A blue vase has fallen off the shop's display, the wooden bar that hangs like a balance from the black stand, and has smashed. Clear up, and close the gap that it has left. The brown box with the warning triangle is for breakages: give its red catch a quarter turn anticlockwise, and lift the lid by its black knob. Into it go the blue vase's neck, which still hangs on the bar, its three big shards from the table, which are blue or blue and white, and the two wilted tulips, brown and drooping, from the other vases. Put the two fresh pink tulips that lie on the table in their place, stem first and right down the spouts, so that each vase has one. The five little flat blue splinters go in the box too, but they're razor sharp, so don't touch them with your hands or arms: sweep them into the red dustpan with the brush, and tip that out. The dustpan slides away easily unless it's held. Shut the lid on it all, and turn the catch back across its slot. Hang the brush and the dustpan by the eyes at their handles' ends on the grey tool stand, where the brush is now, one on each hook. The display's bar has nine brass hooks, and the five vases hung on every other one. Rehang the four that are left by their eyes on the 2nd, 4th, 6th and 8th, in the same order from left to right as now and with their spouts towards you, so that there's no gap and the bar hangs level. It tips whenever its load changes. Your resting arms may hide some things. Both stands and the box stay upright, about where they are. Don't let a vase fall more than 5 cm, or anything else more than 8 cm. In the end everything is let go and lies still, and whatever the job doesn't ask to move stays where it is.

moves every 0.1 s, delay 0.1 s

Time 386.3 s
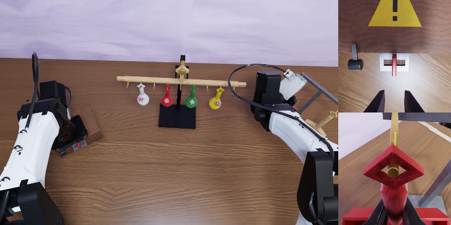C561 R606673364573543554561495421014 L432684326492599514588500548022

R504503506
R504504506
R504503506
R503503505
R501501503
hold
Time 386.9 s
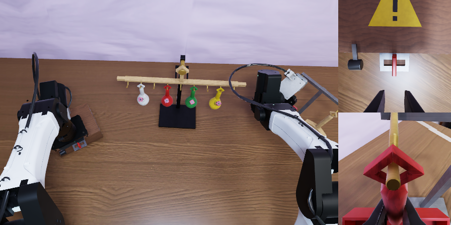C561 R608674365574542553560495420014 L432684326492599514588500548022

hold
hold
R499500501500500500523 L502496489505502502500
R499500501500500500523 L505492478511505504500
R499500500500500500519 L507483468518507507500
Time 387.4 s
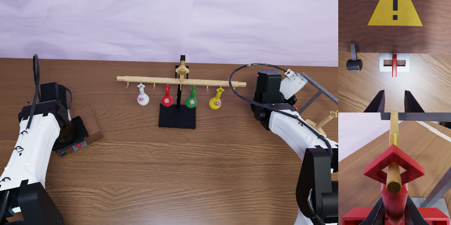C561 R608674366574542553560496420035 L433687321493599513588500547022

L506470472526509509500
L503466478530510511500
L502469479529510511500
L502472478527511511500
